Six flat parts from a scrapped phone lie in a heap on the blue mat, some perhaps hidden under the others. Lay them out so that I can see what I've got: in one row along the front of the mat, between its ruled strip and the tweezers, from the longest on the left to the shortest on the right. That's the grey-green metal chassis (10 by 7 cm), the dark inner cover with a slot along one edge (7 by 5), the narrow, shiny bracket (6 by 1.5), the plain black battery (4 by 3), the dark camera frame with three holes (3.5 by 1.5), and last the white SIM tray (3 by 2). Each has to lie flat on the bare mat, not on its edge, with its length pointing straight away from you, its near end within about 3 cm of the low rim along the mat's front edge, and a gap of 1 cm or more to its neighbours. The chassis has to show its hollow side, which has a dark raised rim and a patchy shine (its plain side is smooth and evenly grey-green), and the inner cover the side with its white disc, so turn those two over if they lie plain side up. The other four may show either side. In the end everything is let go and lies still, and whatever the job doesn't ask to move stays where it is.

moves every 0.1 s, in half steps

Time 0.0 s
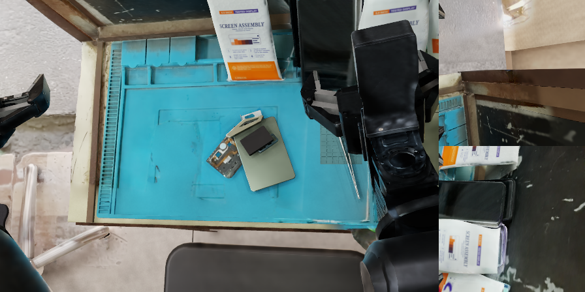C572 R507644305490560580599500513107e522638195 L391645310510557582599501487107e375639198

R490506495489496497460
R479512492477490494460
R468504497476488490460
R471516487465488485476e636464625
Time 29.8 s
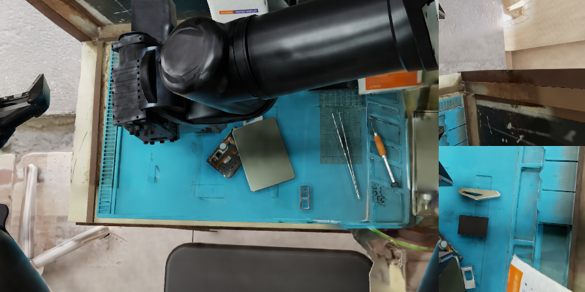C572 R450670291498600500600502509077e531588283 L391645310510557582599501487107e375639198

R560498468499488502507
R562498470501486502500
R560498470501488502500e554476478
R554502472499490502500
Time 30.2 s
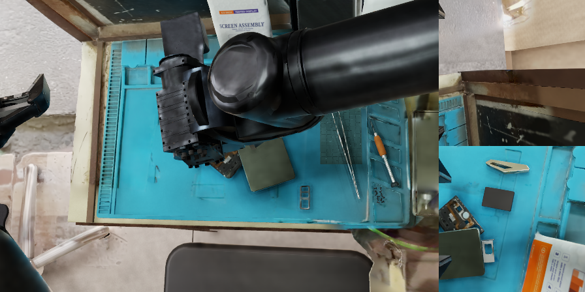C572 R461670284496600499598504519081e542585279 L391645310510557582599501487107e375639198

R552506477501490502500
R544508481501492502500
R536504481500494500500
R526502488500496500500
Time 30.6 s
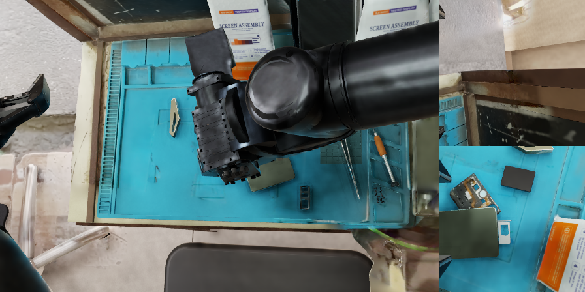C572 R469672280496600499597504524081e549584275 L391645310510557582599501487107e375639198

R520502490501494502500
R517502495501494502500
R515500494
R513500496501496502500
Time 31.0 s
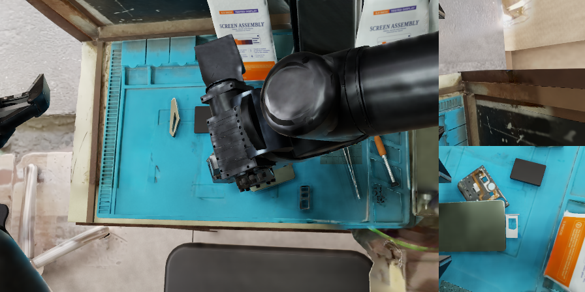C572 R472673278495600499596505528081e551583273 L391645310510557582599501487107e375639198

R511500495
R512500497500498500500
R512500497500496500500
R510500497
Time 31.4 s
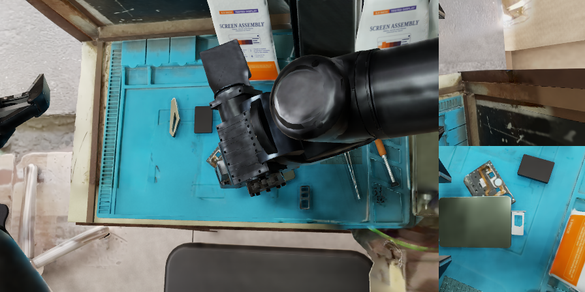C572 R474673277495600498595505531081e553583272 L391645310510557582599501487107e375639198

R506498500
hold
hold
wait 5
R500514500
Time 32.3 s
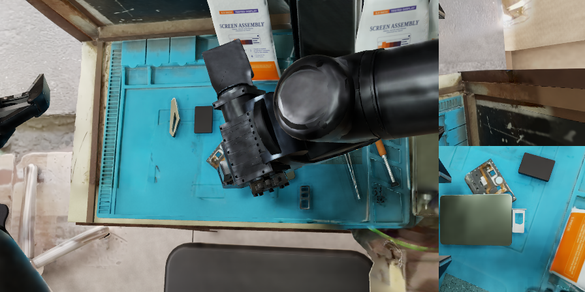C572 R475673277495600499595505531081e553583271 L391645310510557582599501487107e375639198

R500530500501500498500
R501534496501500496500
R498530492501500496500
R499522496
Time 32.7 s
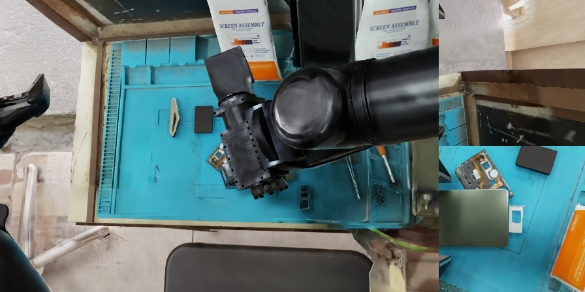C572 R475679277497600500595503531081e552585272 L391645310510557582599501487107e375639198

R501516496
R499510498
R499508496
R499506496500500500479
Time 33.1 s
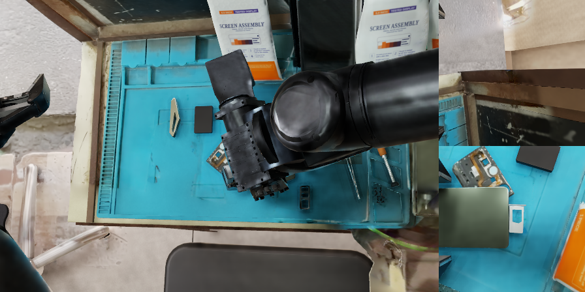C572 R475680277497600501595503531078e551586272 L391645310510557582599501487107e375639198

R499504496500500500479
R499502496500500500485
R499502496500500500493
R499502498498500501493
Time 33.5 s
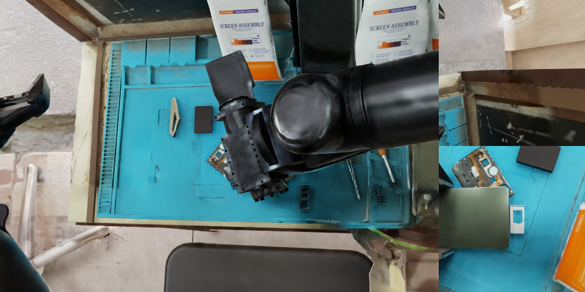C572 R475680277497600501595503531068e551586272 L391645310510557582599501487107e375639198

R499502498498500501493
R499490498
R499478498
R501458502
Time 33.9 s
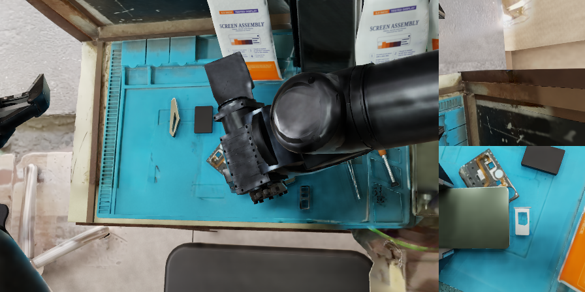C572 R475678276497600499595503531068e552585272 L391645310510557582599501487107e375639198

R500444508
R499460511
R499484511e505502494
R502496506e503508495
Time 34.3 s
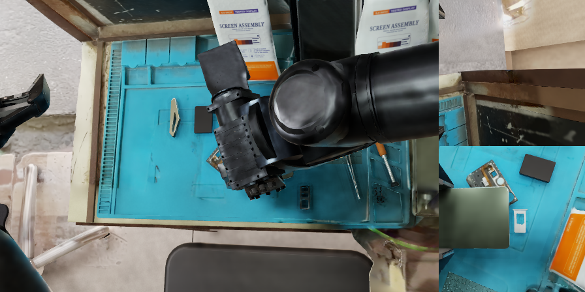C572 R475672277497600500595503531068e553583271 L391645310510557582599501487107e375639198

hold
hold
R499498504
R499498504
hold
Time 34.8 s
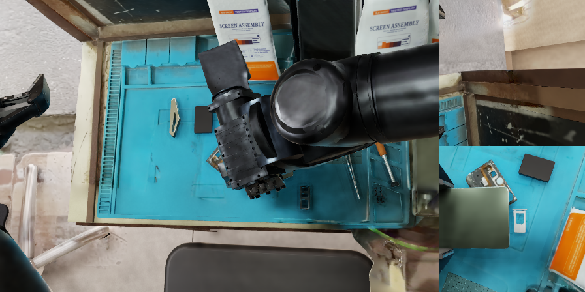C572 R475672277497600500595503531068e554583271 L391645310510557582599501487107e375640198

hold
hold
R494490500499502513490 L509500495493506490500
R485482498497504526490 L520500490486510479500
R481472499495506533490 L523492491484510473500
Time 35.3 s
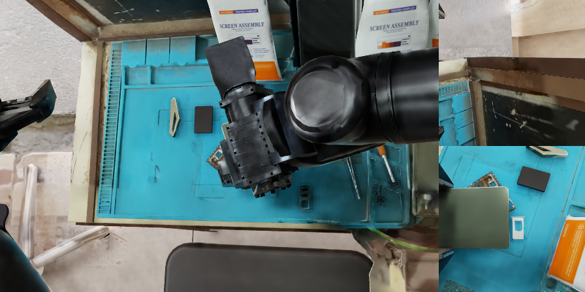C572 R472670277484599498594516529068e557583267 L396645307521560577598490481107e375641202

R477464498494508537490 L522494490482510472500
R475462499495508539490 L526496482476514467481e429486541
R475464499495508539490 L531494479474516462481e431482536
R476466496494508537490 L533492478474516460486e426476525
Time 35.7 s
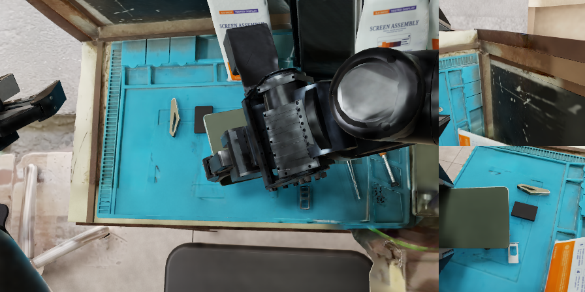C572 R466662277456590496587543523068e565581259 L404644304542563565591467475089e366639208

R476468495494508537490 L530496481472514462500e427472515
R476470495494506537490e524512460 L530506481475514470500
R476472495492506538490e520516461 L536506479477516471500
R474474497493508540490 L538502481479516471500e452472506
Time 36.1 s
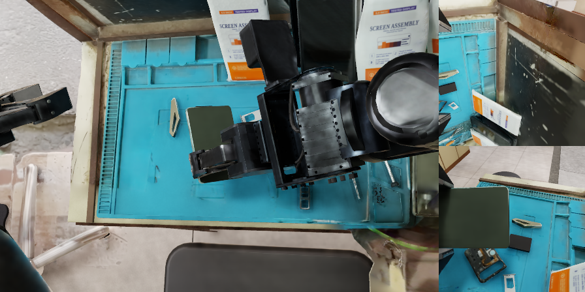C572 R460655276432574495572567517068e569583252 L411643299564560549576441473088e356635211

R476476495492508538490 L537500483479514471500e449470504
R476476495492508538490 L537506477477516471500
R476476496492508538490 L539504476479516469500
R476480496492508538490 L538500479479514471500e479486514
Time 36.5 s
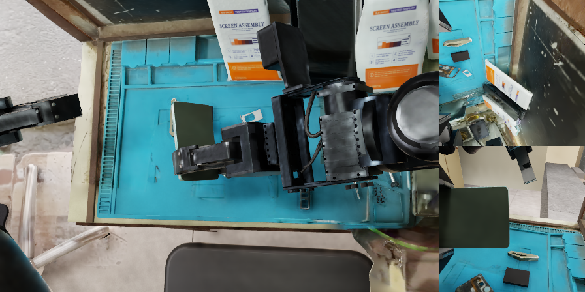C572 R455648276414551496550586511068e571585248 L420643295581549533557422476088e350631213

R476482496492508538490 L538500481479514471500e473484516
R476482495492508538490 L538504479479516471500
R475484493492506538490 L540502480479516471500
R472486489492506538490 L548498480479516471500
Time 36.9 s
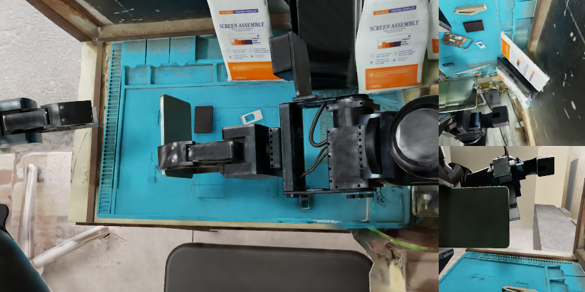C572 R449643276403524500524597505067e570589247 L428642290593534517536408483088e348630217

R474488491491506534490 L551496481481514470500e501500527
R483494490493502521490 L536498488488510481500e492494517
R490500493496502516490e492526494 L526506488488508489500
R490496495497502518490e494526493 L530500489490508486500
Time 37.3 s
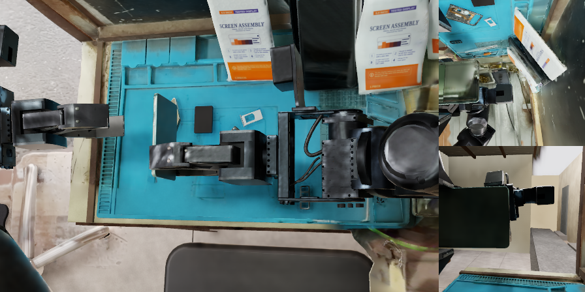C572 R446641275400508501508600501067e568594247 L436642288597521507522403490088e348630221

R490498495496502516490 L530500489489508484500
R493498496497502511490 L525498493492506488500e498498515
R495498497498502507490 L515498496493504491500e489492512
R497500497 L511502495494504495500
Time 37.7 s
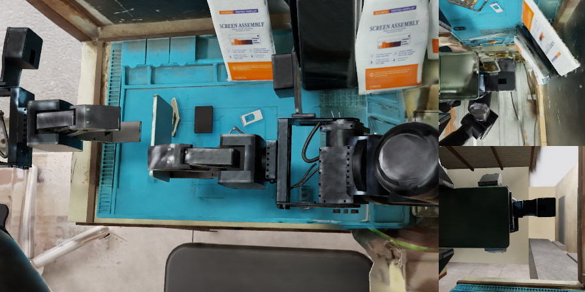C572 R445641275400501503501600500067e568596246 L440642286599514502514401495088e349631224

R497500497 L512500497493504491500
L513500496495504491500
L512500497495504491500e496494514
L512498497495504491500e490492515
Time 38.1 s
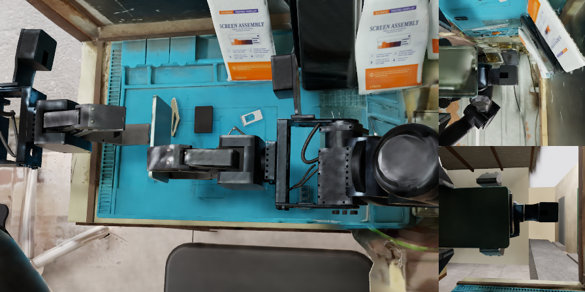C572 R445641275400501503501600500067e567597246 L442641285600506499506400498088e350631225

L509504495494506495500
L508502498497504497500
hold
hold
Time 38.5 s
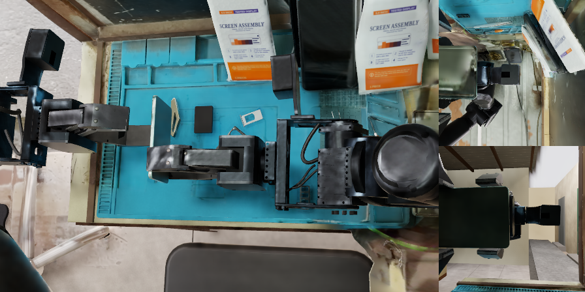C572 R445641275400501503501600500067e567597246 L443641285600505497505400500088e350631227

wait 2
L514502498
L526502497
L529500498
L524498497502498501500
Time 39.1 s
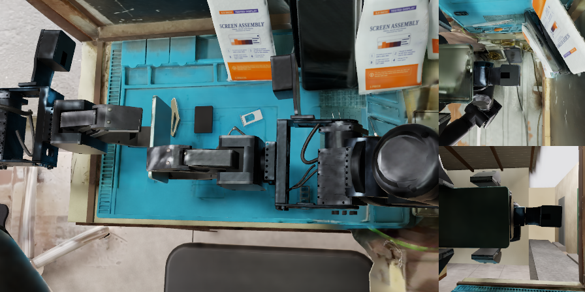C572 R445641275400501503501600500067e567597246 L448642285600505497505400500088e352632227

L516498499
L512500497e495496504
L506500500500500500472e493494504
L501500498500502500472
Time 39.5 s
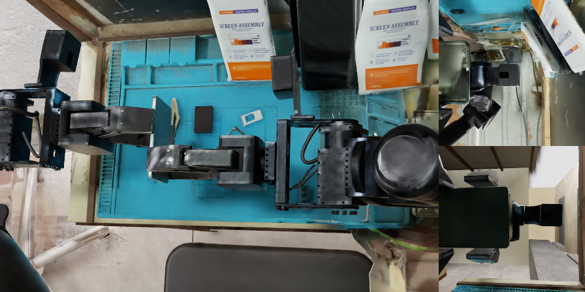C572 R445641275400501503501600500067e567597246 L450642284600505498505400499074e352632227

L500500500500500500480
L500498500500500500492
L500498500500500500492
L500498500500500500492
R500500500500500500517
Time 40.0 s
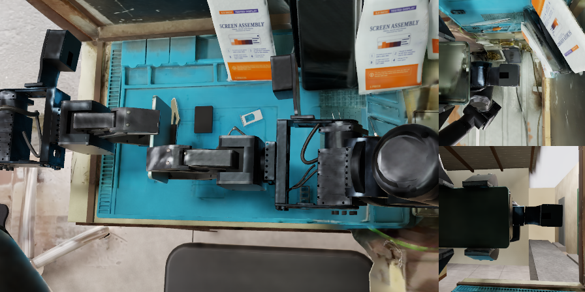C572 R445641275400501503500600500069e567597246 L450641284600505498505400499067e352632227

R500500500500500500517
R500500500500500500513
hold
hold
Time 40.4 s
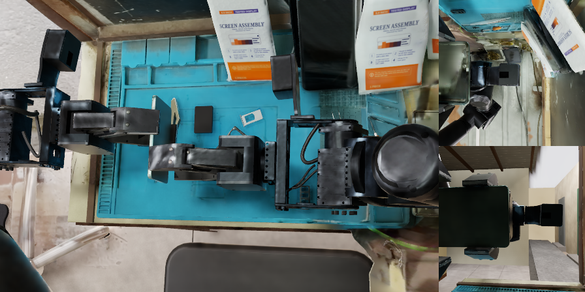C572 R445641275400500503500600500083e568596246 L450641284600505498505400499067e351631228

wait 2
R517504501501498489500 L489506499499500513490
R536506502502496479500 L481510499501500527490
R553508512504498472500 L472520498502500535490
R561510516505498467500 L469526494502500537490
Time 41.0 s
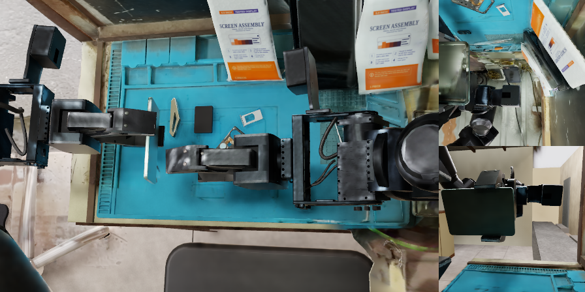C572 R452644274402517500517598500083e571591244 L445645284597525498525403499067e345627228

R544510516507496467500 L476532495502500537490
R524510520508496469500 L484530494500500537490
R513508517506496469500 L488528493500502537490
R515510515505496467500 L488528493502502537490
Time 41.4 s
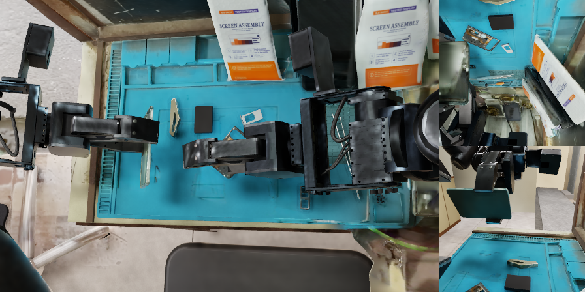C572 R458648276409542498541591504083e573586243 L441652284586551499551414499067e340622231

R515508515508496469500 L488528495502500537490
R513508515508496469500 L488528493500500537490
R510510514506496469500 L488528493500502537490
R510508514506494469500 L490528493502502537490
